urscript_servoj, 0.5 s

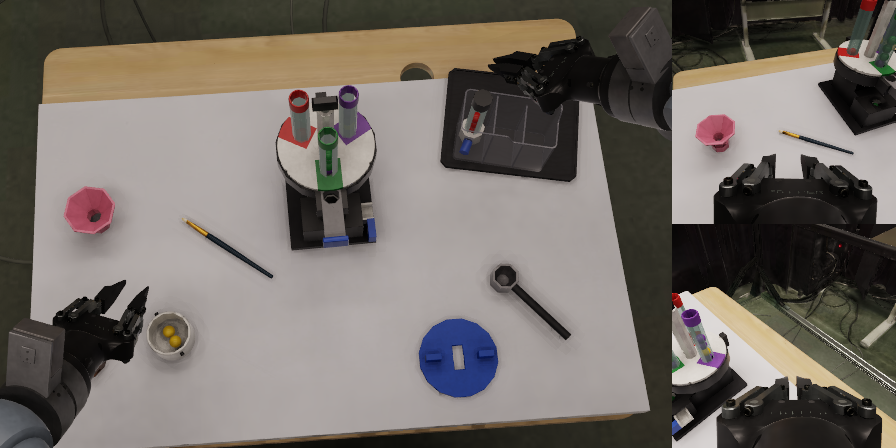R joints 21 37 -64 78 71 -23 -22, 675 -183 215, 52 55 -65, 72 -69 0, 9. L joints 43 -5 21 -123 -82 15 -20, 449 265 138, 67 -26 -69, -34 -94 3, 28. Camera 175 44 1147, 32 -2 -95, -7 -100 0
servoj([0.3593, 0.6405, -1.1207, 1.3593, 1.2428, -0.4072, -0.3833]) # right
rq_move(234) # right
servoj([0.7431, -0.0893, 0.3675, -2.1459, -1.4318, 0.2642, -0.3466]) # left
rq_move(186) # left

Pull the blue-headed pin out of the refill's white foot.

servoj([0.2835, 0.5882, -1.1297, 1.4085, 1.2475, -0.3276, -0.3083]) # right
rq_move(161) # right
rq_move(187) # left
